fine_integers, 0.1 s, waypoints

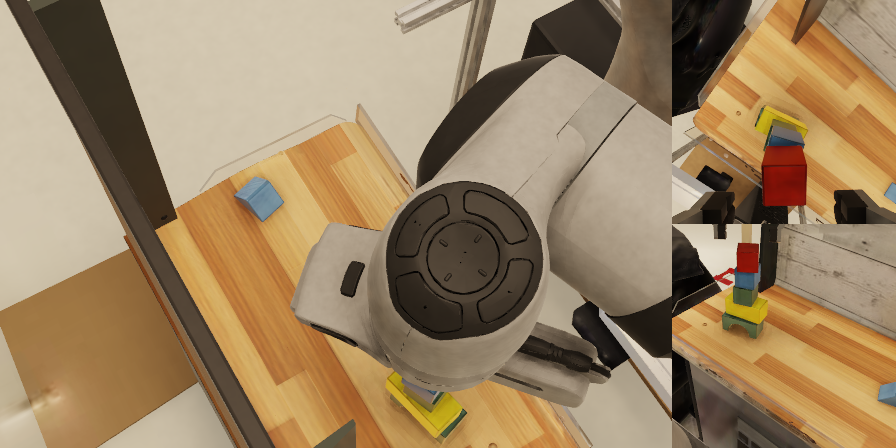R 264 72 170, -14 -11 -98, 64 -77 0, 56. Camera 432 216 851, -20 -35 -91, -87 50 0
26429,7207,16992,28862,10463,-2573,5553

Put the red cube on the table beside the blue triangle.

26341,7232,14053,28792,10511,-2663,6056
